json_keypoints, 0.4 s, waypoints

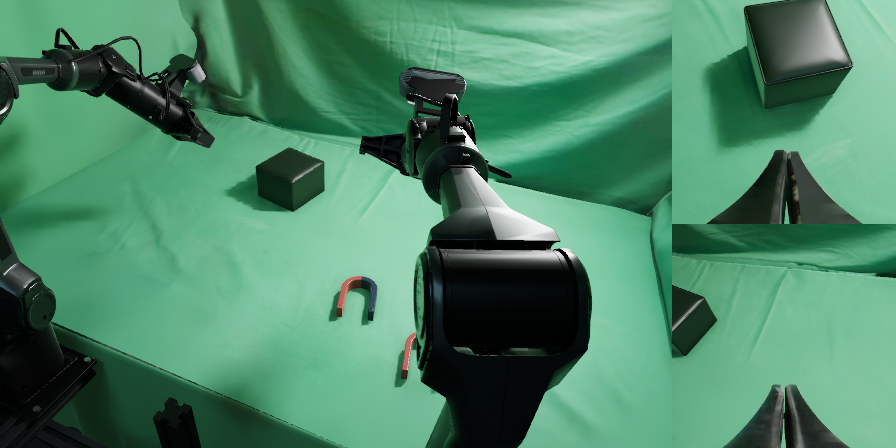R 366 -134 256, 76 32 -56, 30 -95 -13, 0. L 415 276 168, 57 -38 -73, -46 -88 11, 0. Camera -304 -330 655, 72 35 -60, 44 -90 1
{"right": {"points": [274.2, -172.3, 324.1, 362.7, -124.6, 257.8, 368.7, -143.5, 255.2]}, "left": {"points": [347.3, 321.8, 255.3, 410.8, 267.4, 168.6, 419.9, 285.1, 166.5]}}

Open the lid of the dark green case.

{"right": {"points": [360.8, -81.4, 285.7, 437.8, -26.3, 211.4, 445.2, -44.6, 208.1]}, "left": {"points": [453.7, 352.8, 169.6, 504.8, 276.7, 91.4, 517.5, 291.7, 87.7]}}
